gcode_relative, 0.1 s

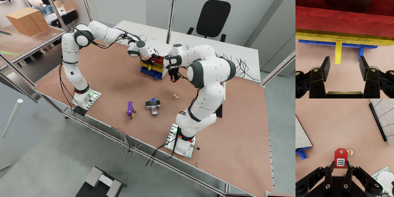R 424 -261 193, -2 -9 -100, -47 -88 9, 48. L 513 29 206, 43 -6 -90, 2 -100 7, 54. Camera -466 -403 1069, 53 25 -81, 43 -90 0

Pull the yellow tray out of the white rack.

T1 G91 G1 X7.3 Y-9.8 Z2.7 A0.0 B-0.1 C-1.2 S8.2
T2 G91 G1 X-0.9 Y5.7 Z-6.0 A1.2 B-0.9 C-0.6 S54.3
